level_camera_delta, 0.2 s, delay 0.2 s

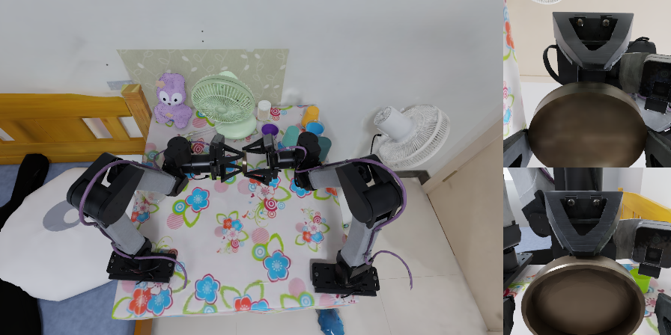R 5 697 457, -100 0 -7, -7 2 100, 88. L -18 700 455, 100 1 7, 1 -100 3, 71. Camera 909, 2 85 53, 100 -3 0

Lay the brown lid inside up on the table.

R500500500500500500501 L503501503501499499460
